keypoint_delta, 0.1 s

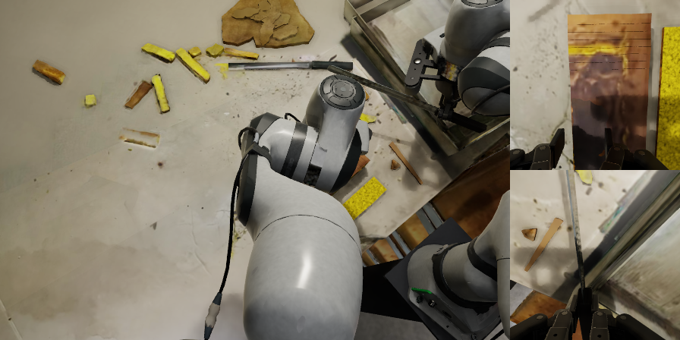R 444 806 402, 26 96 -10, 37 0 93, 17. L 128 856 283, 0 100 -1, 64 -1 -77, 48. Camera 943, 0 95 31, 100 0 0

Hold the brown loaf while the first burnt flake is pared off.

R497501501510499517498498485 L499499497498499504504499497
